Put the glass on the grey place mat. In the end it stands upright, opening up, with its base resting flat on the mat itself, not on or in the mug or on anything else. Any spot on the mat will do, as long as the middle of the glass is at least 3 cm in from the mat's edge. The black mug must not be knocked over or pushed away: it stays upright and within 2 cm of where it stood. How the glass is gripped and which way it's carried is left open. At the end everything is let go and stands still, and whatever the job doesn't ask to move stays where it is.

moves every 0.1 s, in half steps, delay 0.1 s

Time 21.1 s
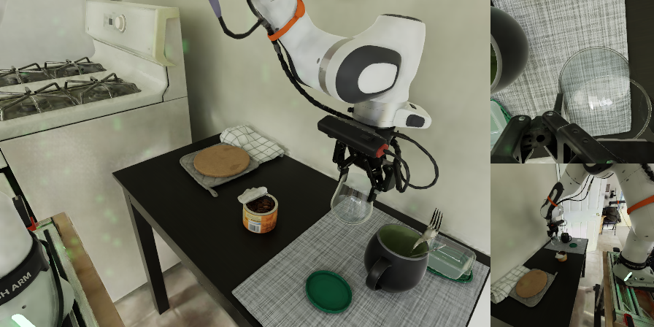C532 R561598375501600499448502586077e464475338

R519516507504496502490
R516516507504496502490
R512512504
R505506504
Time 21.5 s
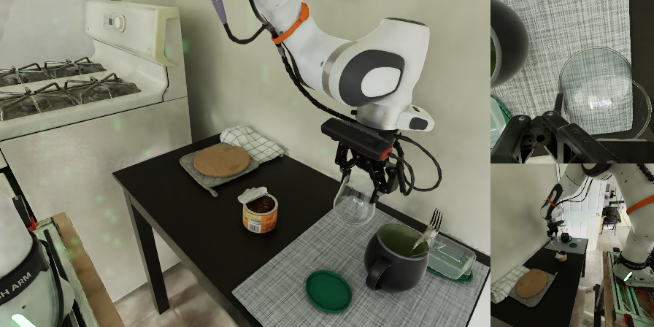C532 R564600376501600500447500585077e465477338

hold
R495496503
R494494501
R493496500
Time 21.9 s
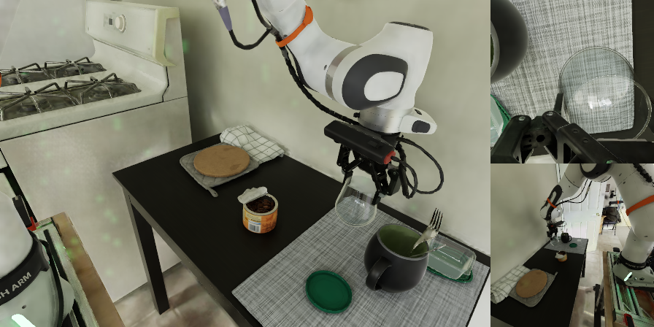C532 R565600376500600501446500584077e466478338

R493496497
R495496496
R495496496
R496496498
R496496498
R496496498
R496496498
R496496498
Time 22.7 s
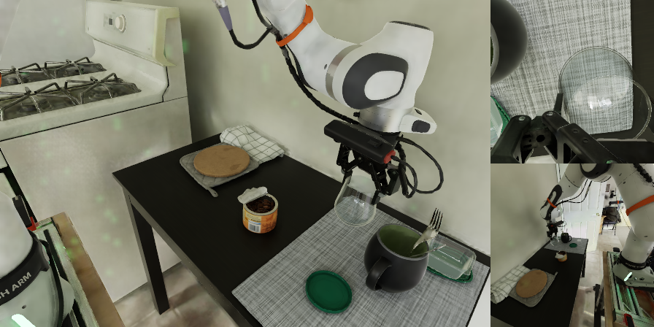C532 R564600376500600501446499584077e466478338

R496498498
R496500498
R496502498
R496502498
hold
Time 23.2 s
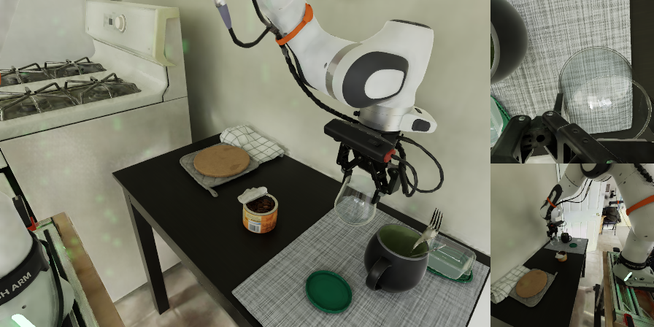C532 R564600376500600500446499584077e466477338

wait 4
R503506501
R503512501
R503516501
R504522502
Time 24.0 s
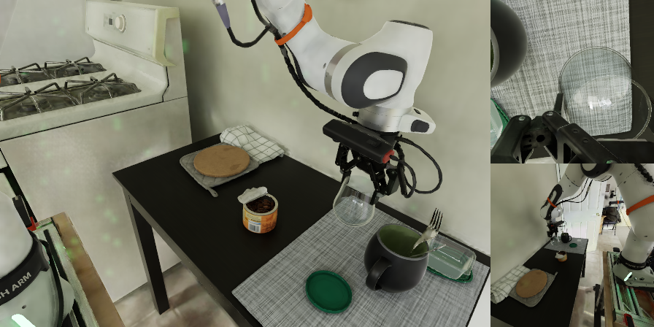C532 R563600376499600500446499584077e466477338

R507524503
R509526504
R510530505
R512532504
